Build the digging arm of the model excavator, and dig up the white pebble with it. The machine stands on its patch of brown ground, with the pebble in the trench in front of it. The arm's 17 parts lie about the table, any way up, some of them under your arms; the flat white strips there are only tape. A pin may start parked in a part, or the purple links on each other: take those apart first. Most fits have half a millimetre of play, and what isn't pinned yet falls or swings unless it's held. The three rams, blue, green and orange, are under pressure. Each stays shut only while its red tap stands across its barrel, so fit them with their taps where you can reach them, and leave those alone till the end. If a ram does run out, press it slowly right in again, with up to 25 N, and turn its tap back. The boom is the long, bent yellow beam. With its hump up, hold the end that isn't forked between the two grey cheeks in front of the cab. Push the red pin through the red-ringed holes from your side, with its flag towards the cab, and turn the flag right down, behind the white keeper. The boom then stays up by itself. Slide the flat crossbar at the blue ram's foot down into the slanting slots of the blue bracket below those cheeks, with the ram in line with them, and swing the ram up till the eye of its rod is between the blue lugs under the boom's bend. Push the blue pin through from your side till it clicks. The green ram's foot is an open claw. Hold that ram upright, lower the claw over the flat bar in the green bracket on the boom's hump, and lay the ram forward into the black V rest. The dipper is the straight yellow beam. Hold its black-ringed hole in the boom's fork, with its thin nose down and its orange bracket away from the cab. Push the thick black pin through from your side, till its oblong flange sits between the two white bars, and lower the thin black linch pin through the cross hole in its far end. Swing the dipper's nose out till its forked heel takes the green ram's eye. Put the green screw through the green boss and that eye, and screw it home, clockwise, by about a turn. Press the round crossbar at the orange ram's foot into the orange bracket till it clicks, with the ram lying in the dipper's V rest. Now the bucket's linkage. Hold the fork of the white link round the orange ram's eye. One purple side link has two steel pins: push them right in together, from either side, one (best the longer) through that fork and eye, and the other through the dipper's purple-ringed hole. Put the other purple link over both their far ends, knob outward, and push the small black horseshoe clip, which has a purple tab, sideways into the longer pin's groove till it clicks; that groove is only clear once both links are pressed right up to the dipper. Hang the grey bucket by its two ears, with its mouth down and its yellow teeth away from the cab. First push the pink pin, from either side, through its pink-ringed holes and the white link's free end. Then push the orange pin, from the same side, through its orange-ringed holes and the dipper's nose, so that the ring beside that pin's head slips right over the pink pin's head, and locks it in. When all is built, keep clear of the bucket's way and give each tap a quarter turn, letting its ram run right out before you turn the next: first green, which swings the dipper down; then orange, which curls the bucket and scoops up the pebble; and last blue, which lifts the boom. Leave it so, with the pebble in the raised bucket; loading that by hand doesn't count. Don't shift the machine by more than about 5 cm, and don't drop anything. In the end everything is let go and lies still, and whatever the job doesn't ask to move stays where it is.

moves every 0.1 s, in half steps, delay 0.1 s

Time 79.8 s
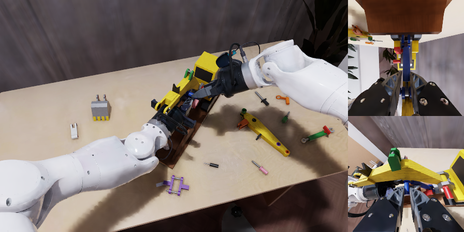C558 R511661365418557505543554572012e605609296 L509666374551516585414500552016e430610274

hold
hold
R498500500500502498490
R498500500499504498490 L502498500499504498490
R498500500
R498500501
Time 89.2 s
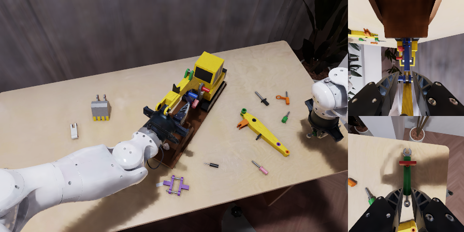C558 R612694352524597508535499406016e624603280 L504664366553515584415500553028e422606269

R499496504
R499496504
R499498504
R499498504
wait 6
R481484504503502503490 L485504492
R461468507504504507490 L470508487498504501500
R448458510507506512490 L462504487498502500500
R448454512509508512490 L461494493
R457462508506506510490 L473492492501500496500
R455462508507506512490 L479494495
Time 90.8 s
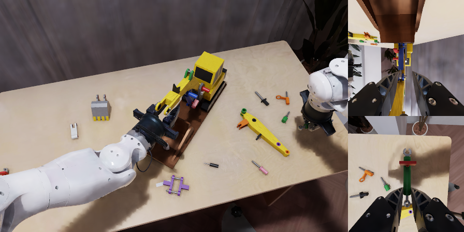C558 R601686355517598513530507405016e624601279 L496664364553516583416501553028e418605266

R449456508509508514490 L481500495
R446450512509506514490 L481500495502500500500
R466470506506504510490 L486500497
R468470507505506512490 L497500497
R455460506507508516490
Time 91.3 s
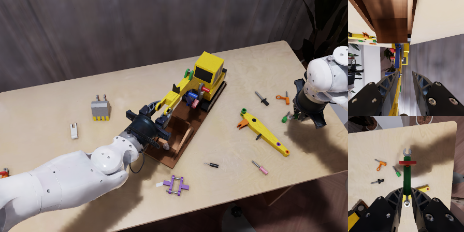C558 R590676357507598519523517404016e625600279 L492664363553515584415501553028e416605264

R446450512510508519490e501510494
R468468507505506512490e501514494
R466474504505506514490
R454464505506508518490
R447452508508508520490
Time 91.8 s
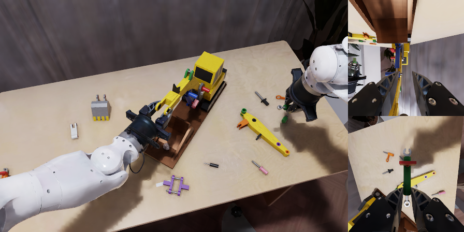C558 R578666359495597525512526404016e625601278 L492664363553515584415501553028e416605263

R470470505505506512490
R470470507505506512490e499518498
R455460508508508520490e497526497
R447456508507508524490
R449458506505508522490
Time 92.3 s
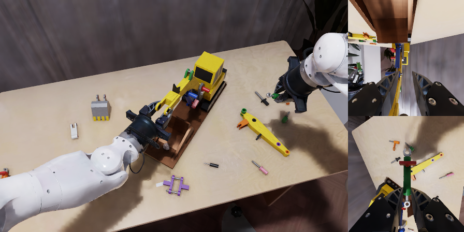C558 R567656362481593532501533406016e624604278 L492664363553515584415501553028e416605263

R447456508507510524490
R449460506507508522490
R451460507505508524490
R447456508504508528490
R454462505503506523490
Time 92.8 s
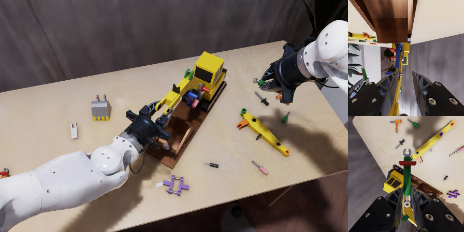C558 R554644365465585540485537408016e621611279 L492664363553515584415501553028e416605263

R454464505503506523490
R447458506504508528490e465554508
R456464504503506523490e463552508
R454464505502506525490
R448458510503508530490
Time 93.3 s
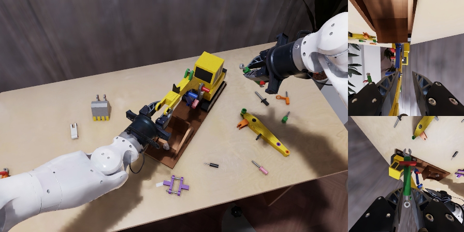C558 R542633367451574545471535411016e613623281 L492664363553515584415501553028e416605263

R460470505501504521490
R460470503501504521490e446546510
R451462507502506527490e427558512
R443458505498504533490
R447460508498504533490
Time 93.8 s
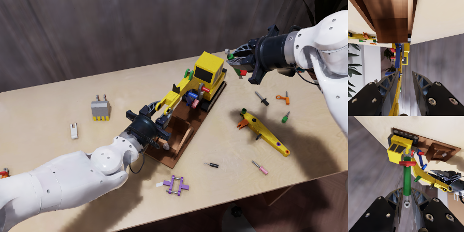C558 R530624370438560550458528414016e600634283 L492664363553515584415501553028e416605263

R444462511500504533490e414544506
R442464509498504533490e401546503
R443468507496502534490
R451474507497502530490
R466484506497502522490
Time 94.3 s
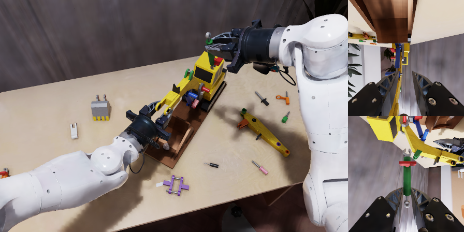C558 R516614373425540552449513415016e580643284 L492664363553515584415501553028e416605263

R470494503498500518490e434518491
R472498504498500518490e433516488
R473498502496500518490
R483500504497500512490
R487506501499500506490
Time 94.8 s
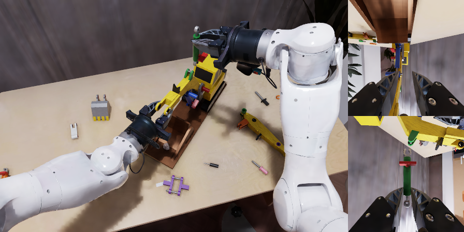C558 R508612374420529552447503416016e566647282 L492664363553515584415501553028e416605263

R494514501499500504490
R494516499e476508488
R494516499499500504490e474508488
R494512499
R498510500
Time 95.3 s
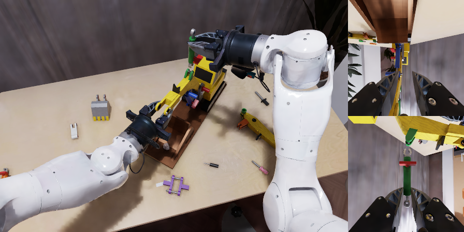C558 R507615374419526552446501416016e561648280 L492664363553515584415501553028e416605263

R499504498
hold
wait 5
R500502500
R498506500499498498490
R498508500
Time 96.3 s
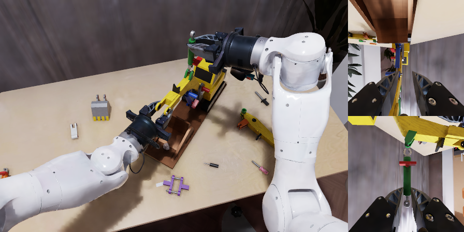C558 R506616374419526552447501415016e561648279 L492664363553515584415501553028e416605263

R498508500
R498508500499498498490
R498508501
R500506502
R500504500
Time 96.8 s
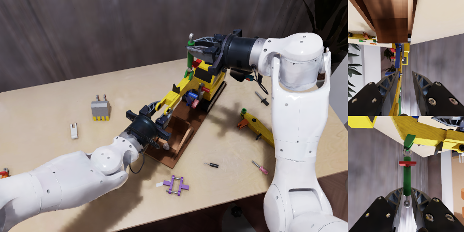C558 R506618374418528550448500415016e562648279 L492664363553515584415501553028e416605263

R500506500
R500506500
R500506500
R500506500
R500506500
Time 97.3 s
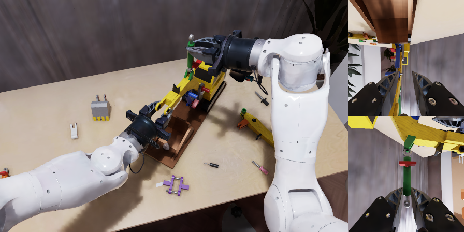C558 R506618374418528550448501415016e562649279 L492664363553515584415501553028e416605263

R500506502
R501506502
R502506500
R500508500
R500508500
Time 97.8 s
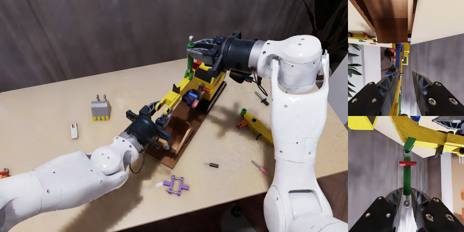C558 R506620374418528550448501415016e562649279 L492664363553515584415501553028e416605263

R500508500
R502510500
R502508500
R500508500
R500506502
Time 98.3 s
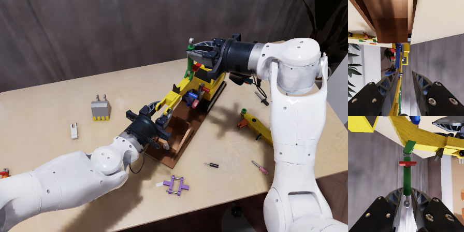C558 R506621374418528550448501415016e562649278 L492664363553515584415501553028e416605263

R500506500
R500504500
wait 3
R496504491512500491490
R490504481526500484490
R485506476529500480490
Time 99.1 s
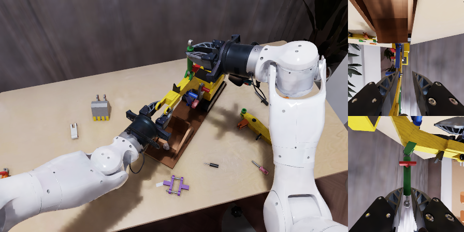C558 R505622373419528552448509415016e562651276 L492664363553515584415501553028e416605263

R486508474529500482490
R486510474529498482490
R487512476529498480490
R487514478529500480490
R487514476527500480490
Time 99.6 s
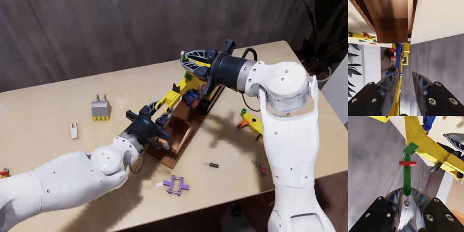C558 R502624367424525560452540422016e564655267 L492664363553515584415501553028e416605263

R487518476527498480490
R489518479529498482490
R489520479529500482490
R488522481529500480490
R488522481527498480490
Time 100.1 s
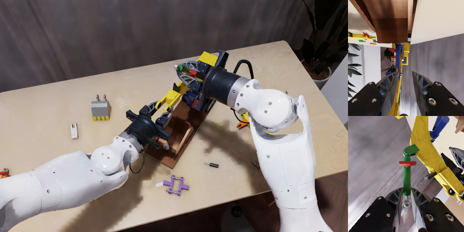C558 R499627362428520566462568437016e569657259 L492664363553515584415501553028e416605263

R490524481527498482490
R495516488517500490490e507504479
R494514490512500491490
R496516493517500488490
R494518490517498488490
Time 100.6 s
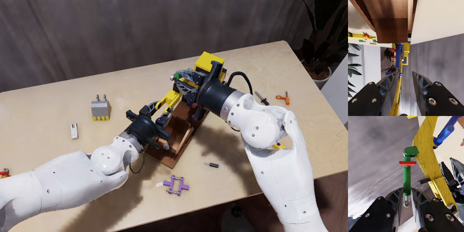C558 R497632359430515570472584454016e573659252 L492664363553515584415501553028e416605263

R497512493510500494490
R499510496508500494490
R497514495512500491490
R497516495515500489490
R496516493513498489490
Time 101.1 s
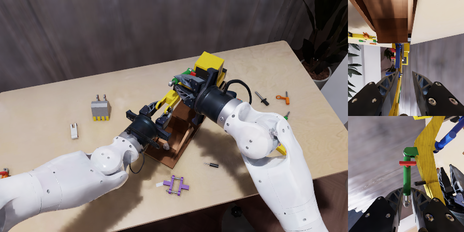C558 R496634358431512571478590463016e576659250 L492664363553515584415501553028e416605263

R499510496508498494490
R500504498
hold
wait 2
R500506500503500497490
R499508498505500495490
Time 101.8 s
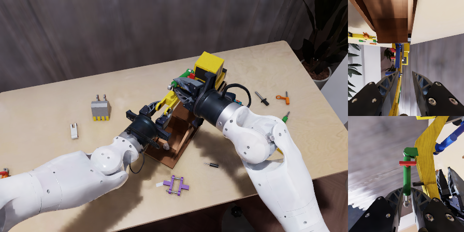C558 R496635357431511571482593468016e578658249 L492664363553515584415501553028e416605263

R499508498507500496490
R499508498507500496490
R499508498507498496490
R499508496507498496490
R499508498507500496490
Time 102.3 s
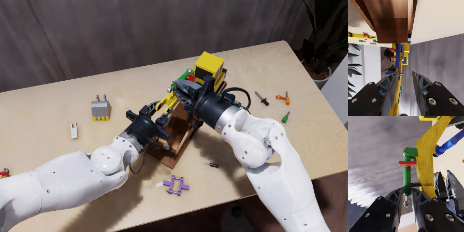C558 R496637356431509571485595474016e579658248 L492664363553515584415501553028e416605263

R499508498507500496490
R499506498
hold
hold
hold
